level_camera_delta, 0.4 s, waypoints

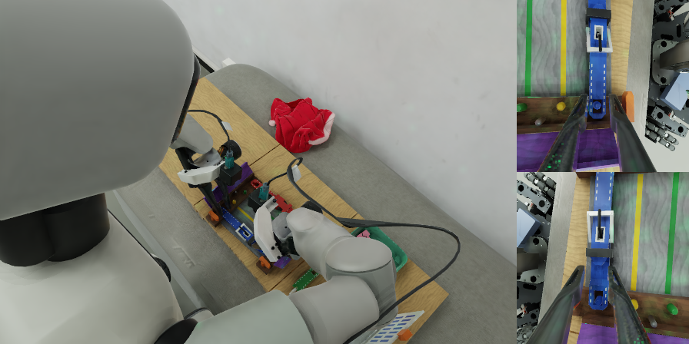R 3 677 286, -51 82 26, 66 17 73, 22. L -70 674 355, 34 79 -52, -67 -18 -72, 20. Camera 755, 0 84 55, 100 0 0

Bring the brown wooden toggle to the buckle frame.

R508460499501501499506 L496461508501500499508
